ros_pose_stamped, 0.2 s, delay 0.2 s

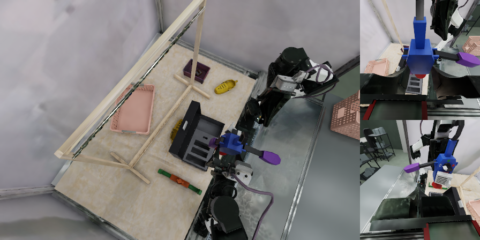R 28 -81 434, -24 97 -2, 97 24 -1, 0. L 104 66 419, 16 -98 -8, -99 -16 -3, 62. Camera 206 209 1007, 14 -27 -95, -89 -46 0
right_pose: {position: {x: 0.0281, y: -0.0809, z: 0.4339}, orientation: {x: -0.443, y: -0.561, z: -0.429, w: 0.552}}
right_gripper: {position: 0.0000}
left_pose: {position: {x: 0.1040, y: 0.0658, z: 0.4186}, orientation: {x: 0.551, y: -0.486, z: 0.523, w: 0.432}}
left_gripper: {position: 0.0619}

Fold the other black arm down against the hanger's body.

right_pose: {position: {x: 0.0517, y: -0.0755, z: 0.4345}, orientation: {x: -0.480, y: -0.536, z: -0.463, w: 0.518}}
left_pose: {position: {x: 0.0832, y: 0.0642, z: 0.4164}, orientation: {x: 0.536, y: -0.501, z: 0.493, w: 0.468}}
left_gripper: {position: 0.0215}
